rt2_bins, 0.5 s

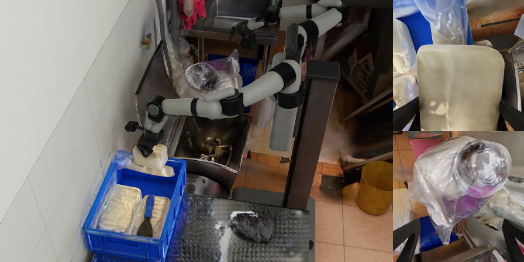R 280 -377 297, 42 1 -91, 91 1 42, 89. L 553 298 214, 17 -9 -98, -24 -97 4, 68. Base. Camera 118 1633 1627, 13 -72 -69, -98 -18 0

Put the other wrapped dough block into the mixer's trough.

0 128 128 128 128 128 128 3 88 60 120 141 137 27 180 128 128 128
